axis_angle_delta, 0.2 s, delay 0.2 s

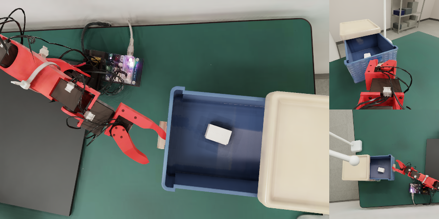R 142 -66 140, 89 -34 -30, -36 -93 -3, 29. Camera 167 -31 432, -5 4 -100, 98 17 -5

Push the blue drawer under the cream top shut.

position: 5.3 0.3 0.1; rotation: -0.08 0.03 1.00 5.1; gripper: 2.9
